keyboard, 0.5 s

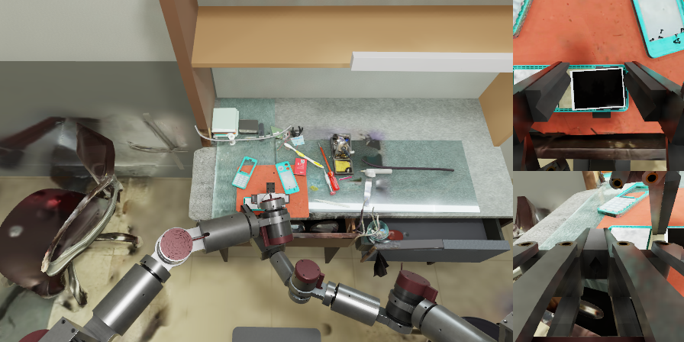R -60 1151 430, -45 35 82, 89 23 39, 0. L 24 1155 472, 0 91 41, 100 0 0, 52. Camera 1183, -2 89 45, 100 2 0

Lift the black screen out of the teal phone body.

R> a1 r2 w1 i1 L> r24 w3 x6
